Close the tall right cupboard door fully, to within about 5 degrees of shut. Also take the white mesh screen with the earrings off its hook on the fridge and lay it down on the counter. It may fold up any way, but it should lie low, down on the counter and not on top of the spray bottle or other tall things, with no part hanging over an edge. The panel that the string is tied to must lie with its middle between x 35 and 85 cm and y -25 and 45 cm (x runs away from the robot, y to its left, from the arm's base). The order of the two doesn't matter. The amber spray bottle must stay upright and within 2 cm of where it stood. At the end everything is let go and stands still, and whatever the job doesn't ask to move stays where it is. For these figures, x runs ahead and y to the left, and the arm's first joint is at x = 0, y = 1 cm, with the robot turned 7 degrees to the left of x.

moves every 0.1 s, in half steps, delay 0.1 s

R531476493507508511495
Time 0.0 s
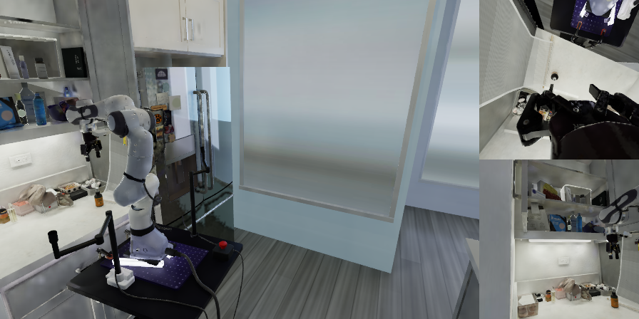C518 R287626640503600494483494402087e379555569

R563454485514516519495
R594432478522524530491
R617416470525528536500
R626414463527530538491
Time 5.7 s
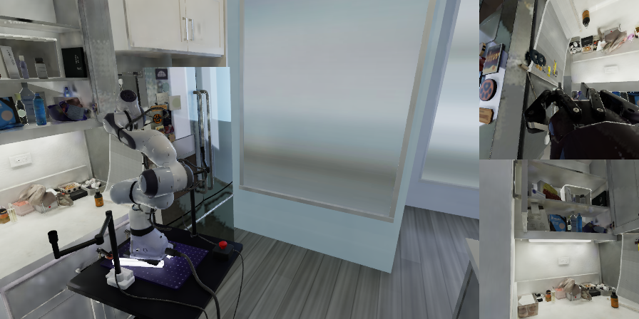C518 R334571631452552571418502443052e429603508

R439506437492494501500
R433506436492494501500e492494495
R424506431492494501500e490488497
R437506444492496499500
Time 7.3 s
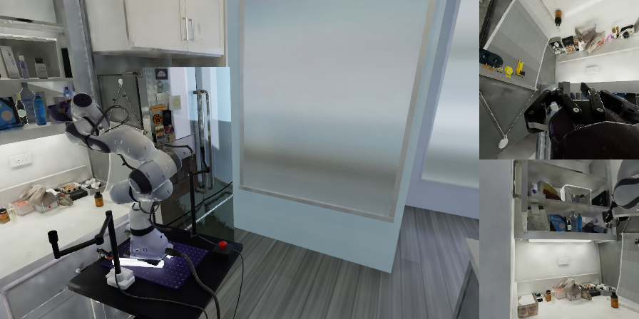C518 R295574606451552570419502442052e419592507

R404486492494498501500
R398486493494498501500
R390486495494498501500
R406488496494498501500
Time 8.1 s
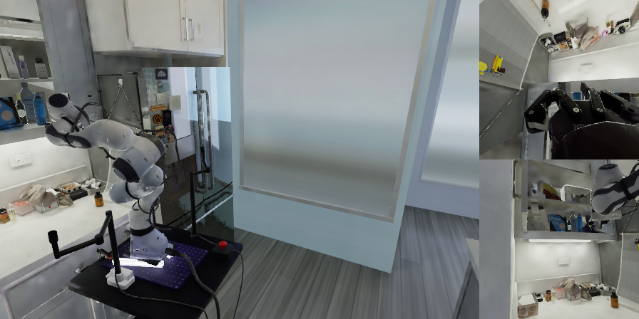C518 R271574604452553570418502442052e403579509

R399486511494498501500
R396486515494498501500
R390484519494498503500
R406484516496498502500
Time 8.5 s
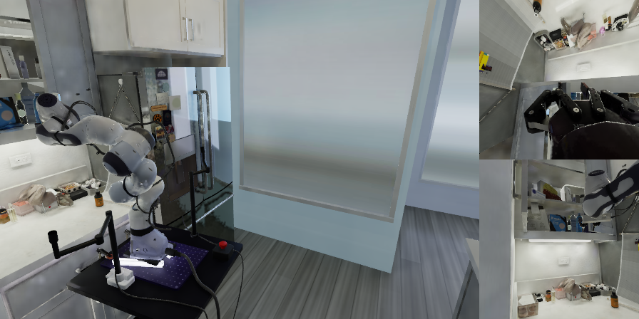C518 R259574605452553570418502442052e393573512

R404484524
R401484528
R401482530
R399482533
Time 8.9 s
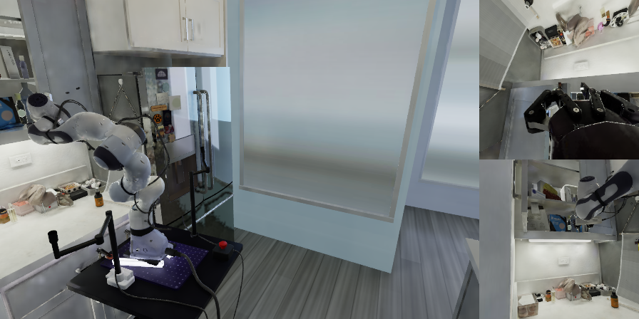C518 R247574608452553570419502442052e383569516

R398482537
R411482534496498504500
R425480532496498504500
R448480522496498504500
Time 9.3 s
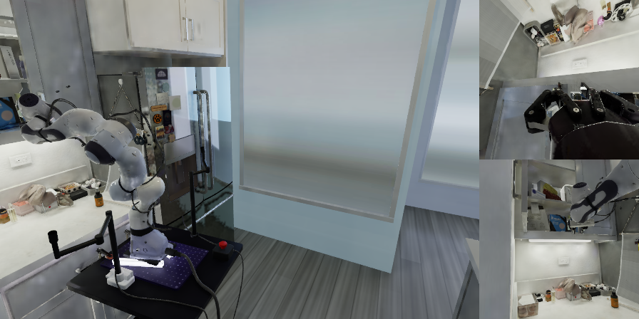C518 R236575613452553570418502442052e374565521

R465478511
R501476486
R529474470
R535476467
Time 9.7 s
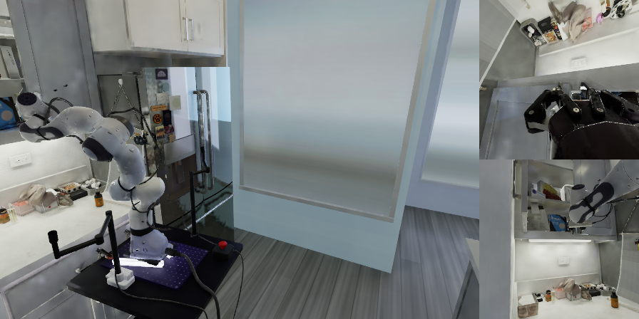C518 R232574614451554569419501442052e371564524

R551478466
R557484471
R556488475
R552490478
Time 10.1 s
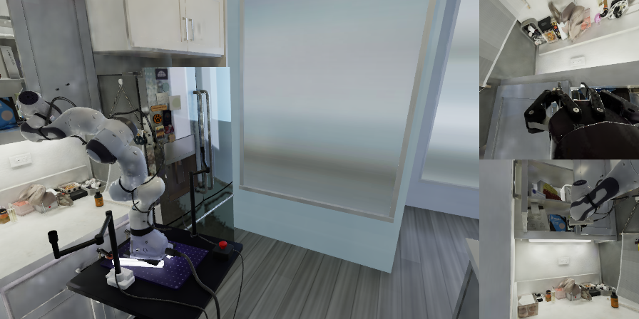C518 R236571610450552569419500441052e375565521

R546492480
R540494483494498496500
R535496485494498496500
R533496487494498496500
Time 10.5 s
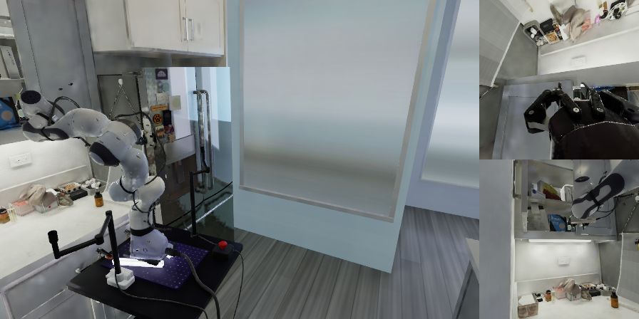C518 R241570608450552570419500442052e379566519

R531496487496498496500
R531496487496498496500
R525496488496498496500
R521498490494498496500
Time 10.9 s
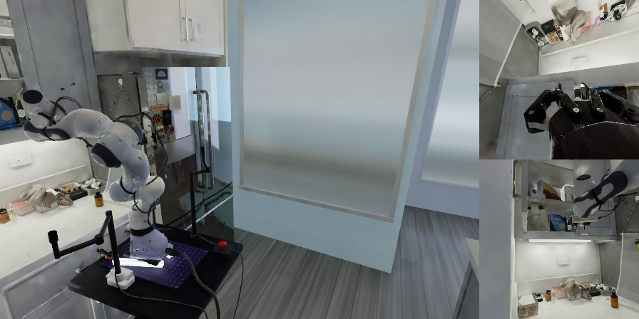C518 R244569607450552570418500442052e382567518

R517498491494498497500
R515500493494498497500
R513500493494496496500
R511498493494496496500
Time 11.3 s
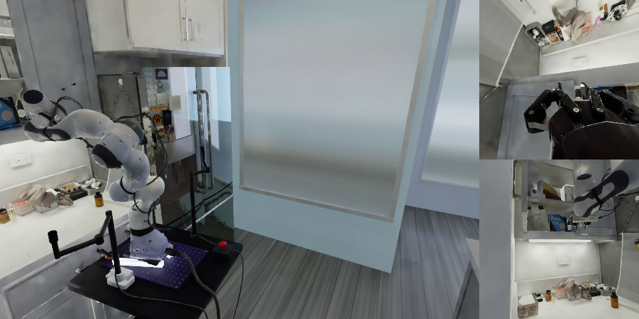C518 R245569607451552570418500442052e382568517

R511498493496498498500
R506496495
R502498496e505496506
Re503496506
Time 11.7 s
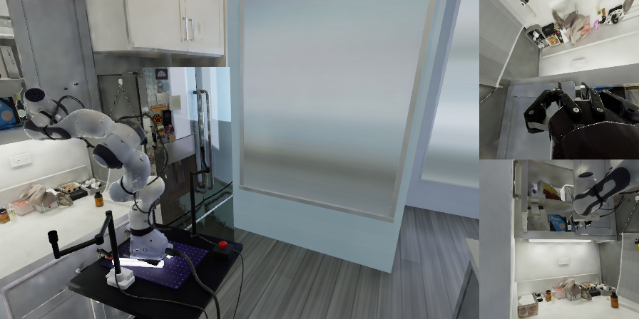C518 R246569606450554568419500441052e384568517

hold
R498500504
R497500506
R498500504
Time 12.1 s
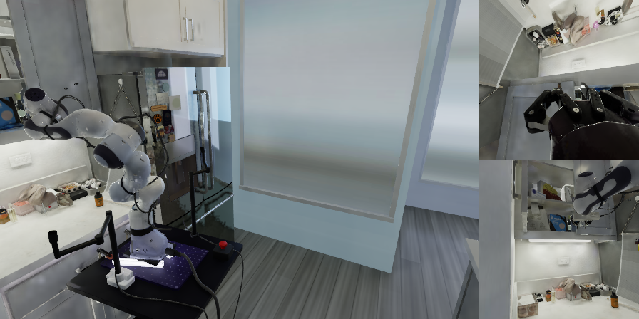C518 R247569605450554568419500441052e384568517

R496500504
R496500502
R496500500
R496498500
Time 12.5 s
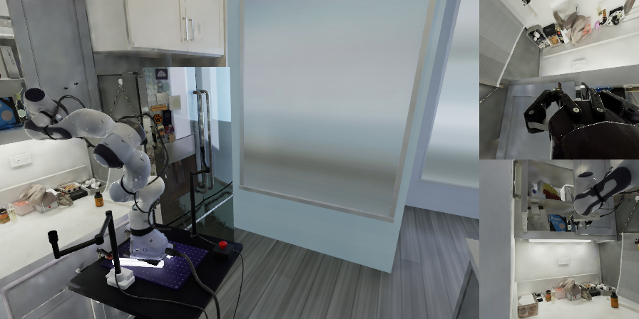C518 R247569606451554569419501441052e384568517

R496498498
R496496500
R503498506500502498500e500498504
R520502528503508492500e496496506
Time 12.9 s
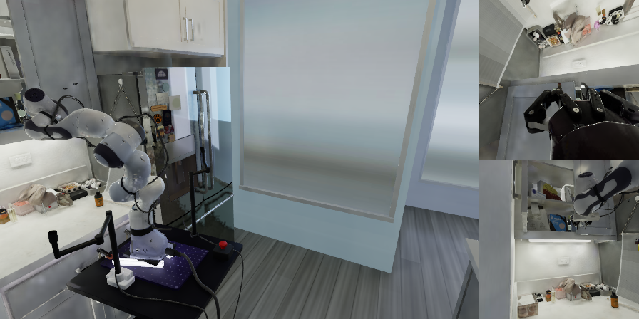C518 R247570606451554569419500442052e384567518

R547508558508518483500e493494507
R578512593510530475500e489492511
R612510624515542467500e483490513
R644500645519554462500e477490514
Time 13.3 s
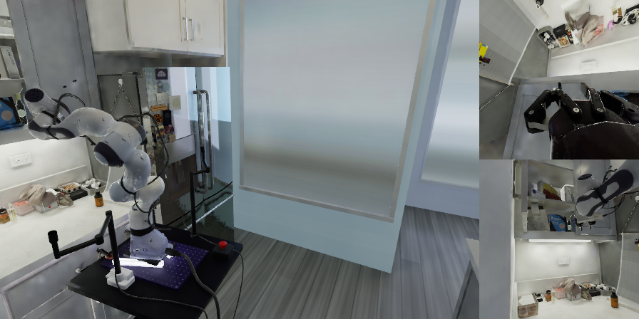C518 R254571614463555575414510450052e384567519

R673482657526564460500e473490514
R697462657530570458500e471490516
R712442645533574461500e471490516
R718424625535574463500e473490516
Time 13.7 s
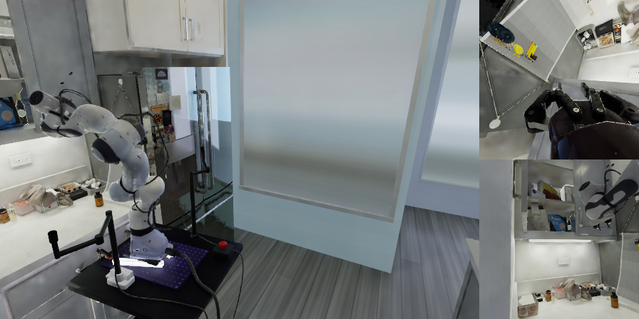C518 R281569638500547588407533482052e381565522

R712412599535572467500e475492516
R694406573535566471500e477492514
R666410548532558475500e479494512
R630424529526546480500e481496508
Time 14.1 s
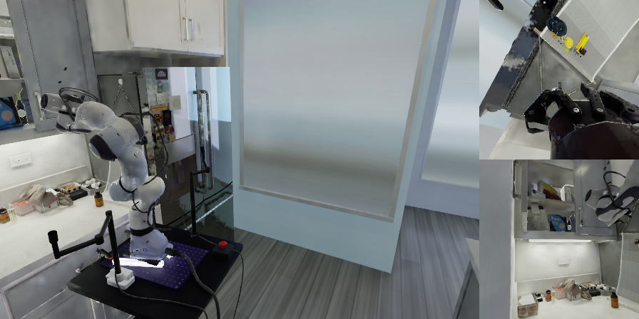C518 R313556654540527588416548524052e379563524

R587448514517532487500e484498505
R546472504509518493500e488500501
R520488500504510496500
R508496499
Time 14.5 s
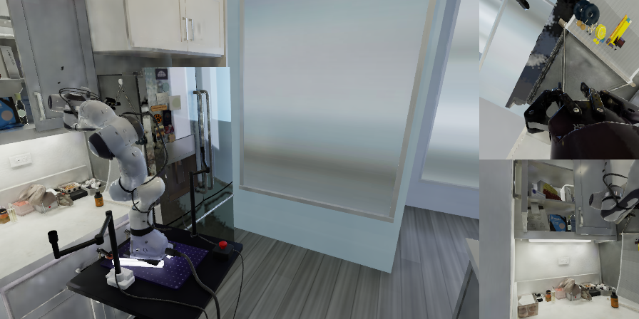C518 R326547657555515582424550542052e378563526

R504500498
hold
hold
hold
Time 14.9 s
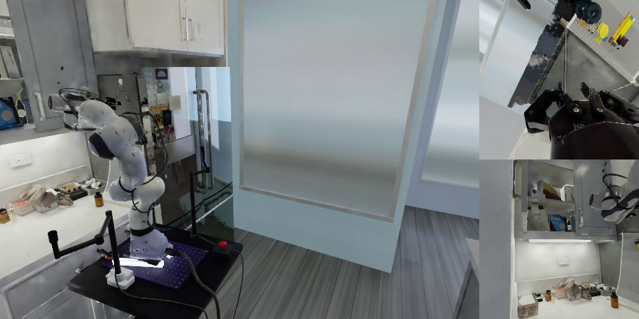C518 R327547657556514582424549543052e378563526

hold
hold
hold
hold
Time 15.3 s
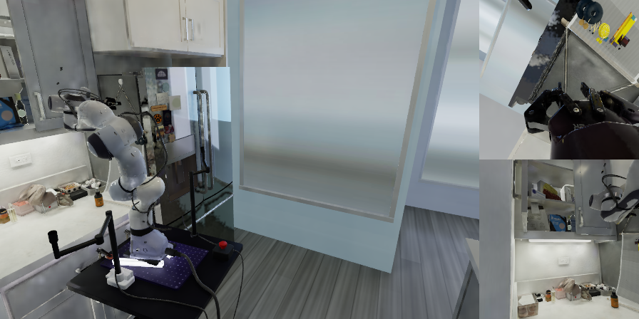C518 R327547657557514581425550544052e377563525

hold
hold
R518506522498496500491
R538510543498492500491
R540510548500492502493
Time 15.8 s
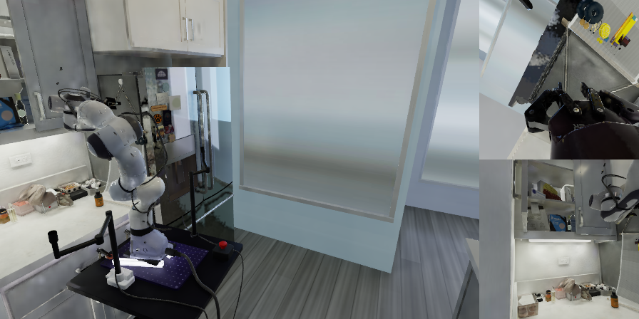C518 R328547658557514581426550544046e377563526

R545512556502490500491
R544508552504488498491
R540508550504486498493
R531508535504488498500
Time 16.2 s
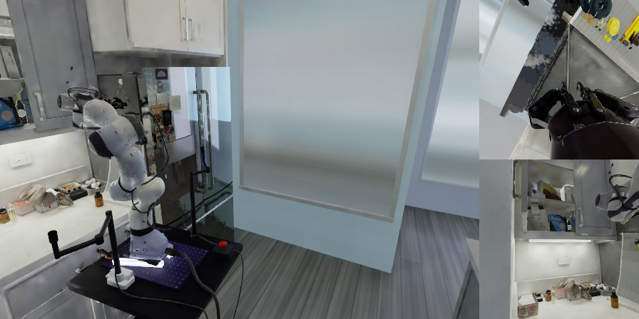C518 R334548666556516582424550542033e378562527

R526506528504490498500
R520506524504490496500
R518506522506490497500
R516506521504490496500
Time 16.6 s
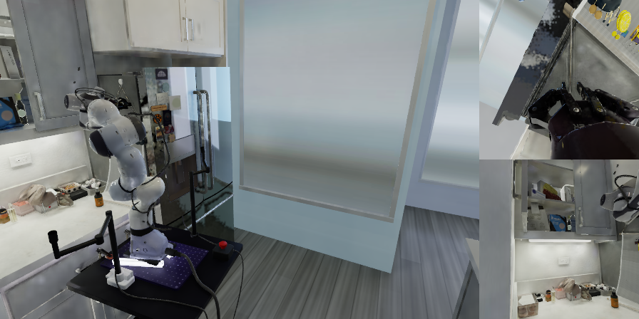C518 R338549670554516583423549541034e379562527

R513506515504492498500
R511506513504492498500
R509506515504492498500
R511506517504492498500
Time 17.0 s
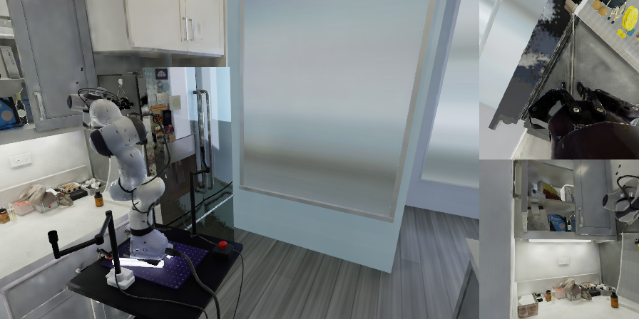C518 R340549673554516583423549540034e379562527

R512508519504494498500
R509506517504494498466
R505506514504494498466
R505508514504494498468
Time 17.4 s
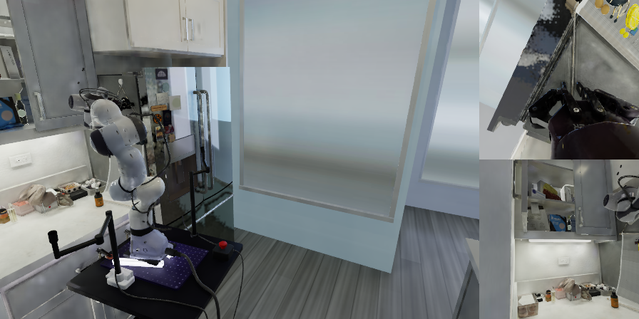C518 R340549673553516583423549540027e379562527

R505508514504494498477
R507508515504494498486
R509508513504496500495
R509508513
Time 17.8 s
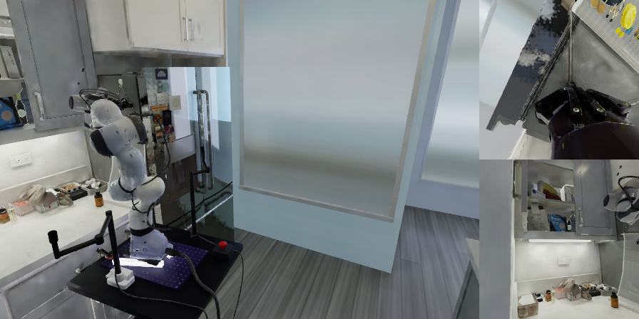C518 R340549674553514584423550540003e380562527

R509506511
R509506511
R509506511
R509506511
R509506511
R509506511
R509506511
R509506511
R509506511
R509506511
R509506511
R509506511
R509506511
R509506511
R509506511
R509506511
R509506511
R509506511
R509506511
R507492509
R505478506
R500456496
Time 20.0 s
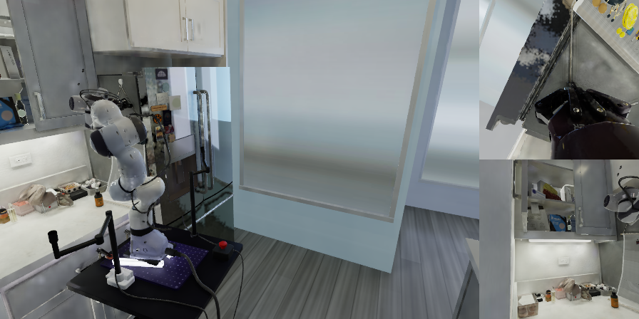C518 R340549674552514584423550539003e380562527

R497436486500498504497
R495412469
R492400457
R496384453496502502497
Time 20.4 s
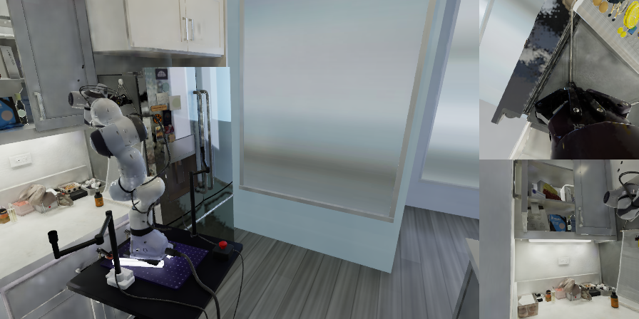C518 R340541673551513585422549539003e380562527

R500372454496504500497
R496362451494504499497
R492360451494504499497
R483360444492504501497
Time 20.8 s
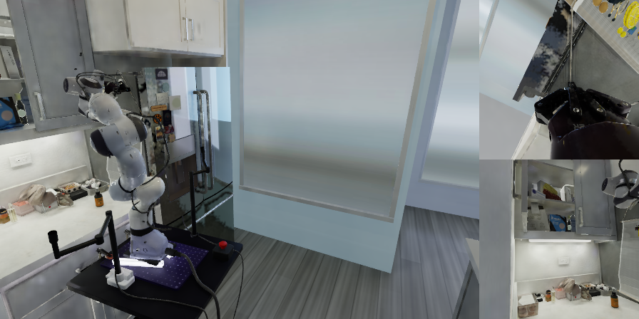C518 R342522666553511584424550541003e379562527

R477360440492504501497
R468370429492504501497
R463380423492502503497
R455410420492502503497
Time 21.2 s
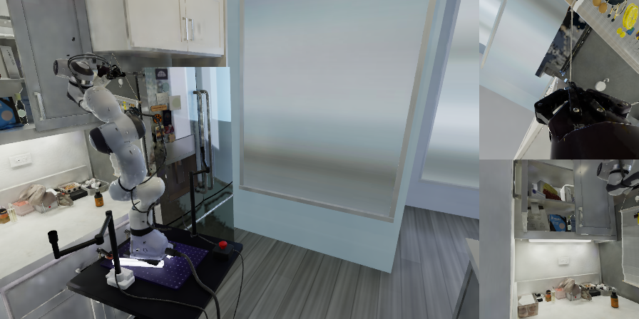C518 R341502656555510583426551543003e377560531

R453436420492500503497
R457460434492500503497
R456478432492500503497
R454490426494500503497
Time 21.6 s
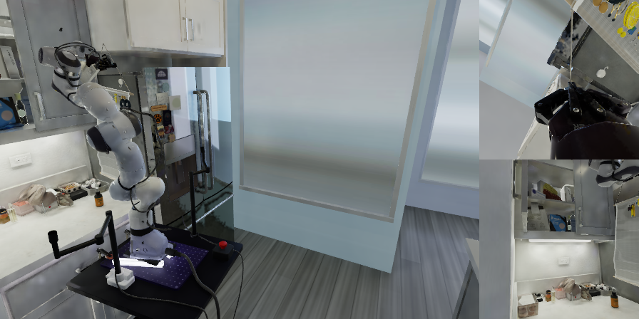C518 R335491644556511582426552543003e372559534

R453496422494498503497
R449498415494498503497
R450498409494498503497
R453498412494500503497
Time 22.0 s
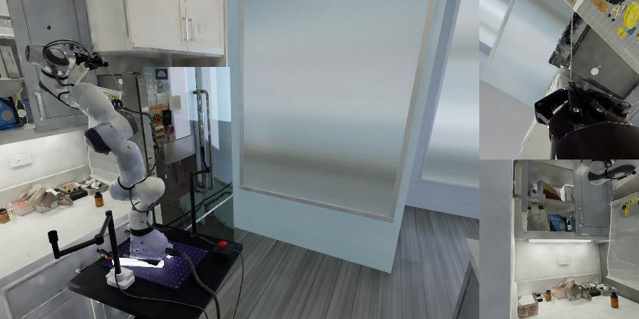C518 R328491634556512582426552543003e370560534

R453500414494500503497
R453500414494500503497
R464498431
R466498433
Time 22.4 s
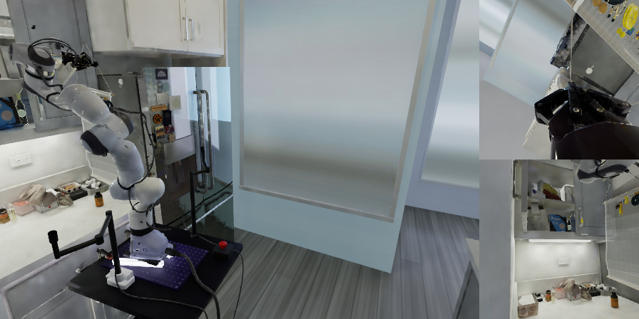C518 R321491621556512582426552543003e365560533

R471496437
R477496446
R478496450
R484496456
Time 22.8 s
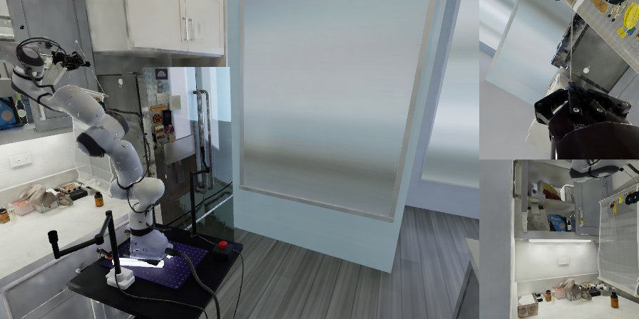C518 R316491613556512582426551543003e361561532

R485498461
R489498467
R493500469
R494500471
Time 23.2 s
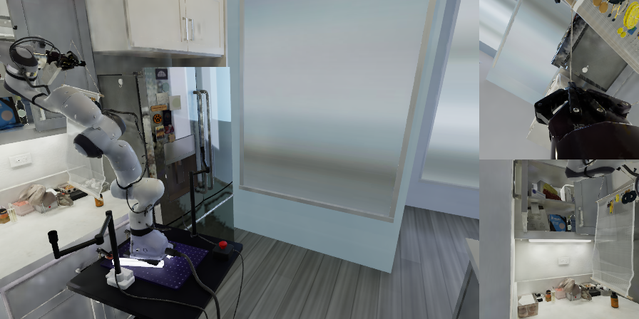C518 R313490609556512582426551543003e358562532

R494500471
R494500471
R494502471
R494502473
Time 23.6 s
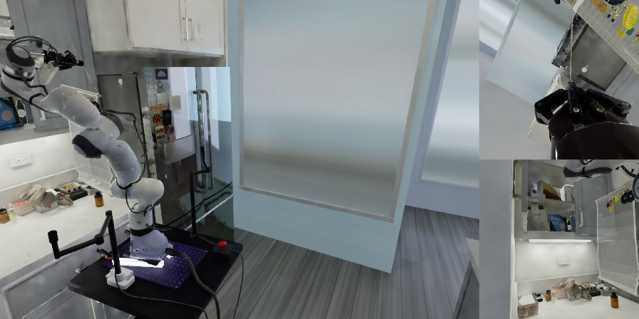C518 R312490606556512582426551543003e356563532

R498502478
R500502480
R502504482
R503504484
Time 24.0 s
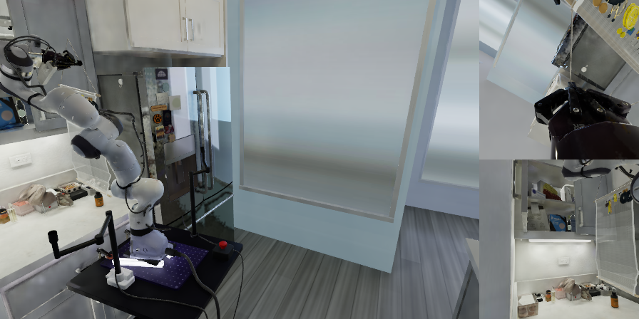C518 R311490605556512582426551543003e355563533

R503504484
R501504484
R501504486
R499504492
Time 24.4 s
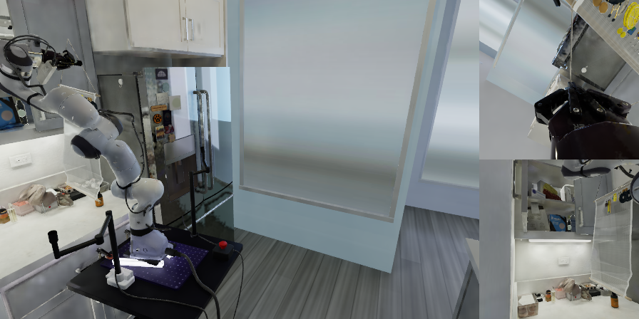C518 R312490604556514582426552542003e355563533

hold
hold
hold
hold
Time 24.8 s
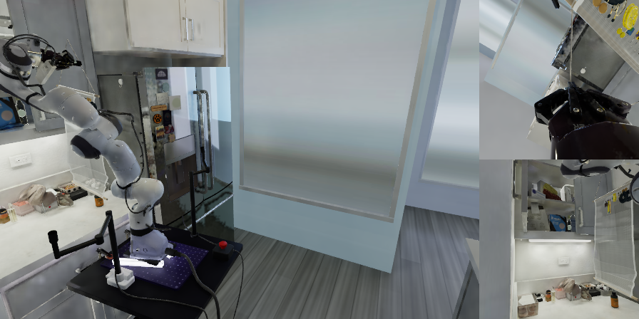C518 R312490603555515582425552541003e355563533

R493528493496498502497
R483558485490498505497
R483562483490498505497
R478576476489498507497
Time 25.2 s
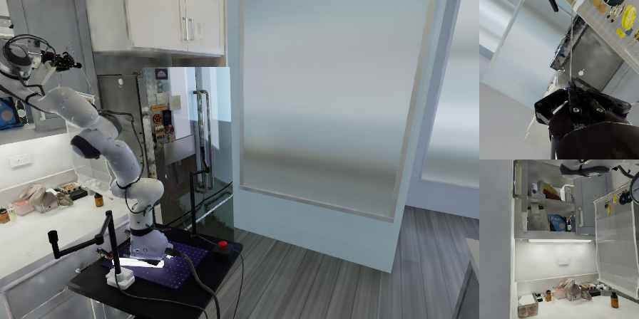C518 R311494603555519582424553539003e355563532

R476584474489498509497
R480576476491498509497
R480580476489500509497
R480586474489500511497
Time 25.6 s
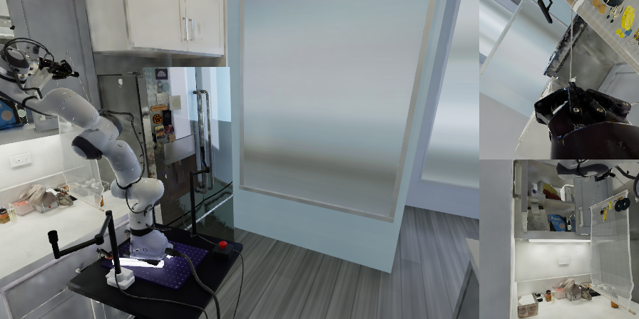C518 R307505600552527581422553533003e356563531

R484574479491502509497
R482578476491500509497
R482584474489500509497
R486574477491500509497
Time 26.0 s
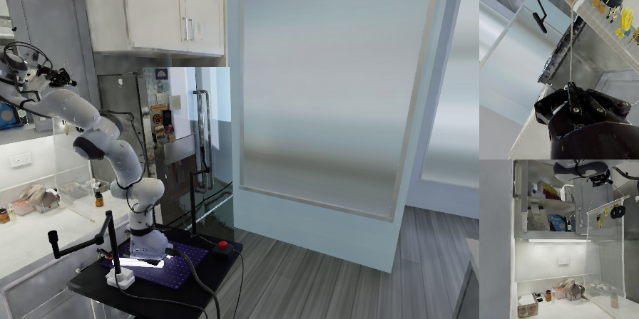C518 R304515597550535579419552528003e358563530

R486580477491502509497
R486586477489502511497
R490576481491502509497
R488580481489502511497
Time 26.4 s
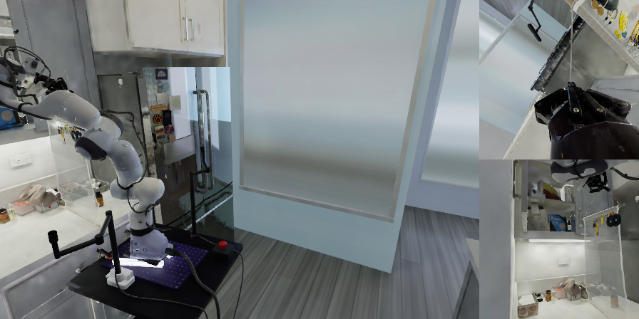C518 R300526593548543577417551523003e360563529

R486584481487502511497
R488580481487502511497
R484584481485502511497
R482590478483500513497
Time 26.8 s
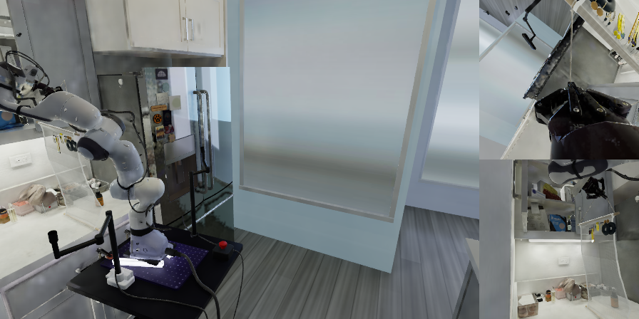C518 R297537590545551574415549518003e362563528

R480590478481500512497
R478594478479500512497
R474596478479500512497
R472598478479500512497
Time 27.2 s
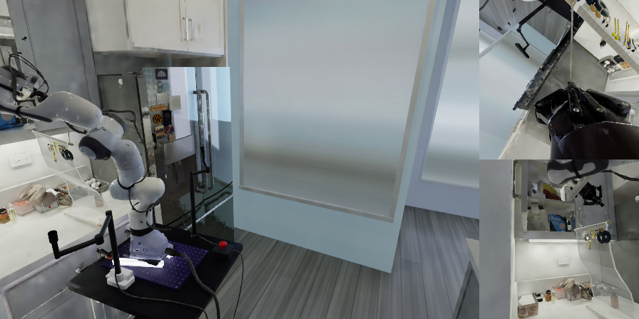C518 R293549586541560568412546512003e363563528

R468598479479500514497
R464598479479500514497
R462600479477500516497
R471576487485500513497
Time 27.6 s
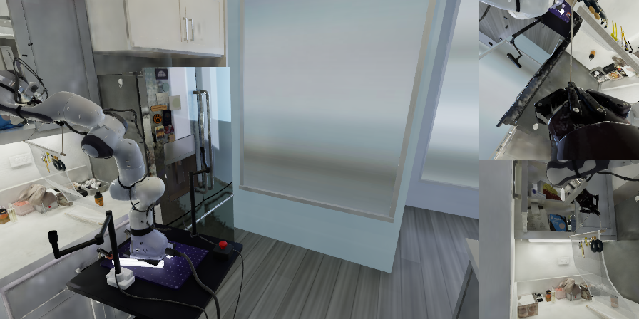C518 R288562582537571560410543506003e365562530

R469578485485500513497
R467582481483500513497
R462594475481500514497
R473576482487500511497
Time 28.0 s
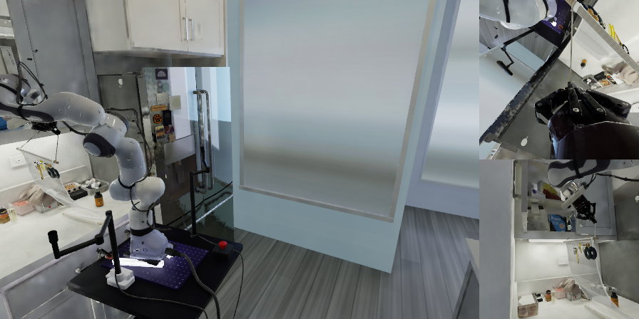C518 R282572579533578553408539500003e366561531

R472578479487502511497
R470582475485502511497
R465592469481502512497
R474574476487502509497
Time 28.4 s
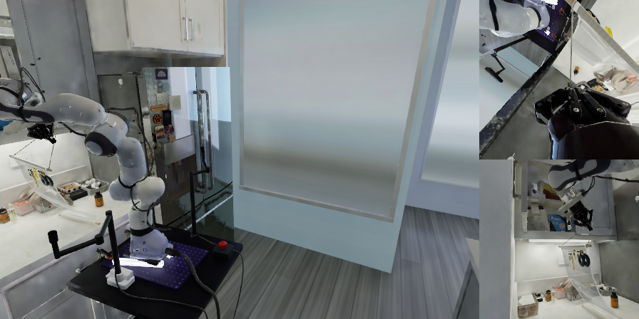C518 R277582576529584546406535496003e367560532

R474578476487504509497
R471582469485504509497
R465592463483504511497
R474576472487504509497
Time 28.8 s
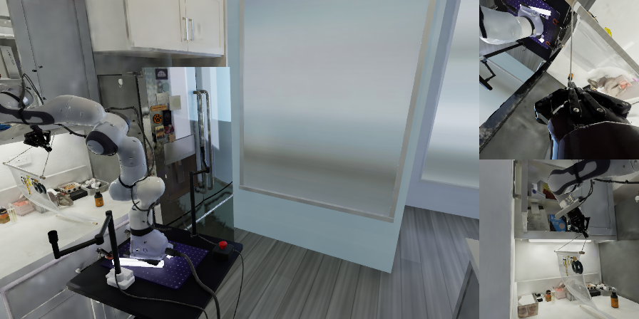C518 R272591572526588539405531492003e367560533

R473580468489504507497
R469584463487504507497
R464594457485504509497
R473578466489504507497
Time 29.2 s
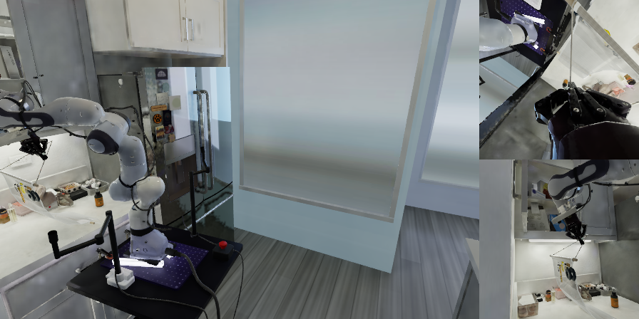C518 R267601568522592533404527489003e367560534

R473580464487504507497
R469584459487504507497
R464594453485504507497
R473580462488504505497
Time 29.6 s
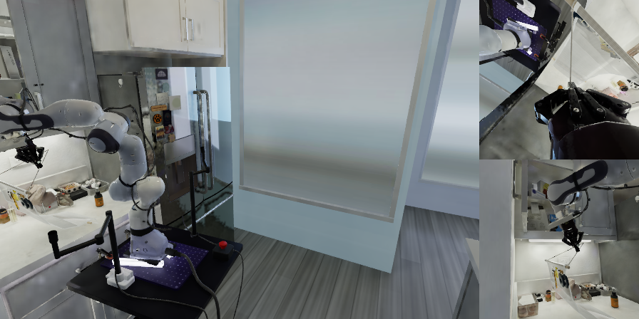C518 R262610564519595526404523487003e366559536

R473584462488506505497
R471586461486506505497
R466596455483506507497
R475580464488506505497
